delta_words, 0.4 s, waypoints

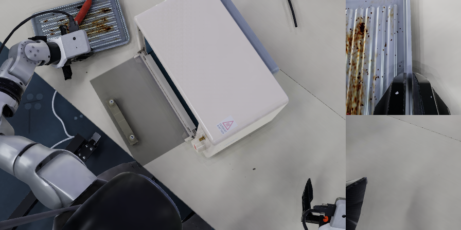R 324 842 75, 14 36 92, 99 -3 -14, 82. L -199 899 400, 59 72 36, 26 25 -93, 5. Camera 919, 0 97 26, 100 0 0

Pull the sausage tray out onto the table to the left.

R right 0 L down 8 away 2 tipaway 1 close 5
